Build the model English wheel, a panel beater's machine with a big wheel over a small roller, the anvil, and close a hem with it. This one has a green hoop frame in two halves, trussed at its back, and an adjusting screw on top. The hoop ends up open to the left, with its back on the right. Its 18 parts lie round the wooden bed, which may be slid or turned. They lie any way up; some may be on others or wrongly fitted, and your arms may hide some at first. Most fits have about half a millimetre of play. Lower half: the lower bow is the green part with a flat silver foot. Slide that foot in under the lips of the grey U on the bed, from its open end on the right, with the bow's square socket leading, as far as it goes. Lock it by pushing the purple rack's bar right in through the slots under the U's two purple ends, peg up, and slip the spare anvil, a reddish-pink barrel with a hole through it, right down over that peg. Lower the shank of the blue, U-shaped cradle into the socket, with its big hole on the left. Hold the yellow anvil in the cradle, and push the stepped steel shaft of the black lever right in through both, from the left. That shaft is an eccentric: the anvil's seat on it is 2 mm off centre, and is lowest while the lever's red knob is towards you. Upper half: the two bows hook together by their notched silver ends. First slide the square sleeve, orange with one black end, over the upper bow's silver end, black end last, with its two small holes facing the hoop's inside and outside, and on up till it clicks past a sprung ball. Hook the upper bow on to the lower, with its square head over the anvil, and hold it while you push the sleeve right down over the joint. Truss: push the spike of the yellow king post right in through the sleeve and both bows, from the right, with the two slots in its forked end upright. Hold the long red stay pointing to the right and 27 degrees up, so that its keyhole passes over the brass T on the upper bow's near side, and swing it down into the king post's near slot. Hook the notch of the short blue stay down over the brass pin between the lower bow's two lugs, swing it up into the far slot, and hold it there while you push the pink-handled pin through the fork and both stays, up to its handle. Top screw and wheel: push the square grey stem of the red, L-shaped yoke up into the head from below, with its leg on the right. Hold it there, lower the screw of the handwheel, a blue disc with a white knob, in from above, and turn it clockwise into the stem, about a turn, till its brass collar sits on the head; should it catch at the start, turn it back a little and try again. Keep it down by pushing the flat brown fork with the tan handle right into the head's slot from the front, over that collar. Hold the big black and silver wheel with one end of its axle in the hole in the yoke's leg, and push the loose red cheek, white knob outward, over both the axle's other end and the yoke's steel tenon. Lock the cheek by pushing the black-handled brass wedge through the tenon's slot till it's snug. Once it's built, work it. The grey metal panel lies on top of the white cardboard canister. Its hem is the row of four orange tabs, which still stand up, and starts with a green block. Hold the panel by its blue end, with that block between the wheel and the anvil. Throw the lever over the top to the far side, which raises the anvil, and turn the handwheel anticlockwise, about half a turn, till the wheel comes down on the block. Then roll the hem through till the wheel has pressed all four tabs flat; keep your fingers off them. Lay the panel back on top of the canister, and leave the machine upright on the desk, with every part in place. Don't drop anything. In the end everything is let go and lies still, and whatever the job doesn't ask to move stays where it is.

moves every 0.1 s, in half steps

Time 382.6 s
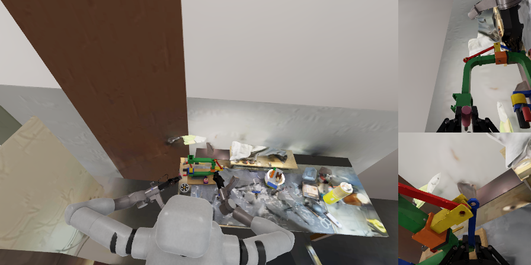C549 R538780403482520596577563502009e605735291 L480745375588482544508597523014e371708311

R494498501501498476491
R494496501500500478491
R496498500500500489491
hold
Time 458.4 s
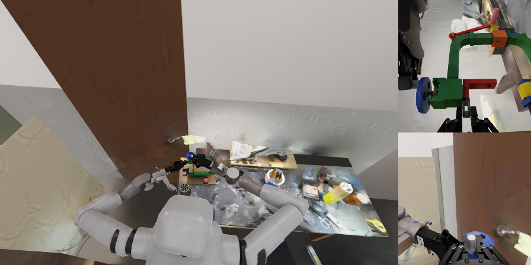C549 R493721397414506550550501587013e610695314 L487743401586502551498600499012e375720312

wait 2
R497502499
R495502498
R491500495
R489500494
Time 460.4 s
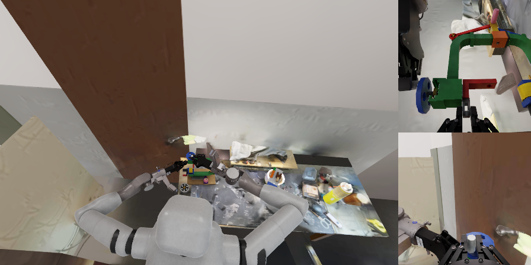C549 R493721397414506551551501586013e610695314 L487743401586502550498600499012e376720312

R511502506
R509502507
R508502508
R508502509
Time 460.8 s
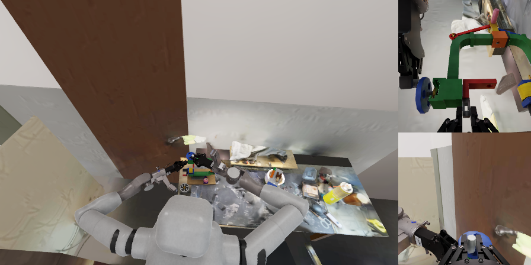C549 R495720398414506551551501586013e610695314 L487743401586502550498600499012e376720312

R509502511
R508502509
R504502505
hold
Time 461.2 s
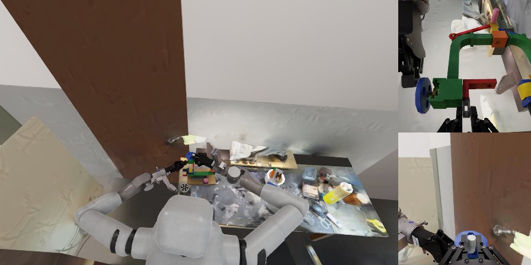C549 R496720399414506551551501586013e610695314 L487743401586502550498600499012e376720312

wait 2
R499502498
R498502494
R496502491
R495500487
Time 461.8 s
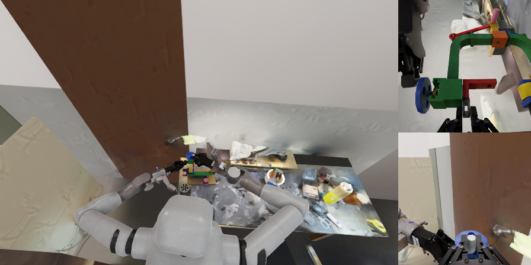C549 R495720399415506552552501586013e611695314 L487743401586502550498600499012e376720312

R495500487
R493500488
R492500491
R490500491
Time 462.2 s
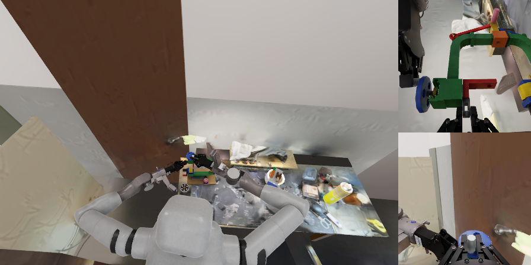C549 R495721397415507552552501585013e611695314 L487743401586502550498600499012e376720312

R488500492
R491500493
R491500493
R490500496
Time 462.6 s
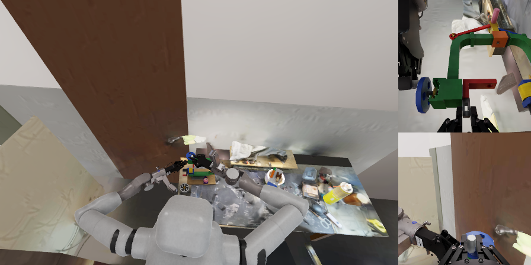C549 R493720397415507552552501586013e610695314 L487743401586502550498600499012e376720312

R487502495
R487502495
R490500496
R490500498
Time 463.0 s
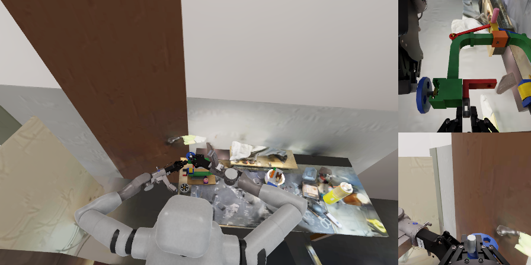C549 R491721397415507551552501586013e609695315 L487743401586502551498600499012e376720312

R488500498
R489500500
R489500500
R494500501
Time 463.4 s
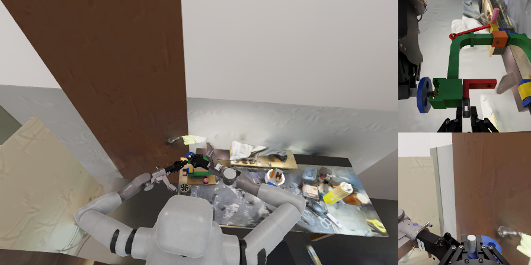C549 R490721397414507551551501586013e609695317 L487743401586502551498600499012e376720312

R494500501
R493500503
R491500504
R492500506
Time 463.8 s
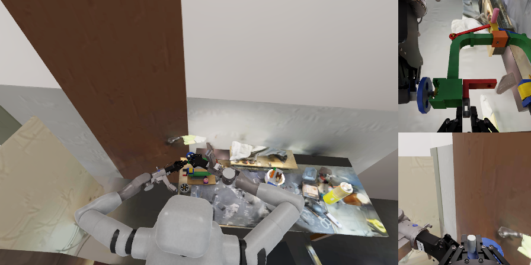C549 R488721397414507551551501586013e608695318 L487743401586502551498600499012e376720312

R493498505
R495498504
R496498506
R495498509
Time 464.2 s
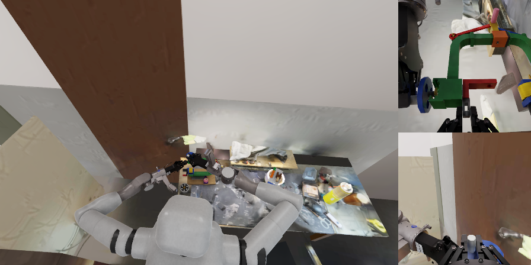C549 R487721398414507551551501586013e607695319 L487743401586502551498600499012e376720312

R495500509
R496500506
R499500507
R499498509
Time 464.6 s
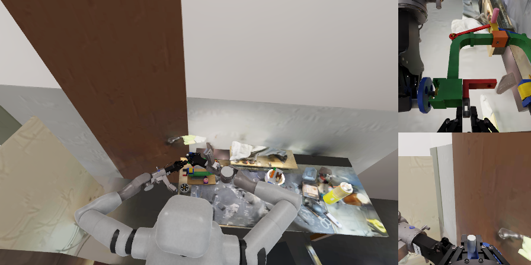C549 R486721400414507551551501586013e606695320 L487743401586502551498600499012e376720312

R498498510
R498500510
R499500507
R501500506
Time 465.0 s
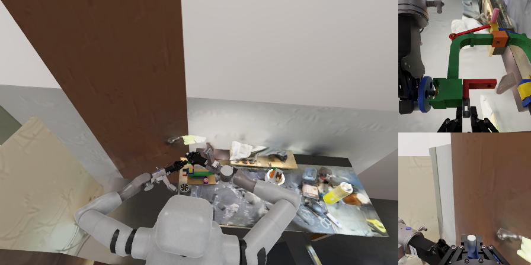C549 R486721402414507551551501586013e605696321 L487743401586502550498600499012e376720312

R501500506
R501500508
R499500509
R500500504
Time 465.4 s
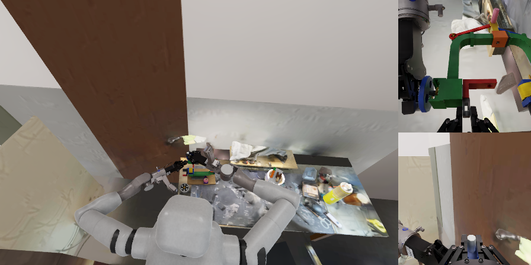C549 R487721403415507551552500586013e604696321 L487743401586502550498600499012e376720312

R502500504
R502500504
R503500507
R502500506
